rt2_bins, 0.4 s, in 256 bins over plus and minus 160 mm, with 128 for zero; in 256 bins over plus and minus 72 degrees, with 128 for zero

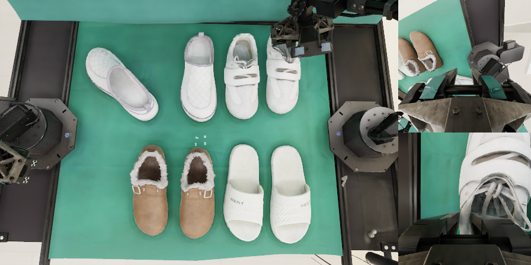R 248 -271 70, -14 -20 -97, -8 98 -19, 13. L -100 364 248, 1 -1 -100, 32 95 0, 37. Camera -149 10 767, 21 0 -98, 1 -100 0

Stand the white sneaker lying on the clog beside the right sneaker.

0 128 127 127 128 128 128 255 128 128 128 128 128 128 115
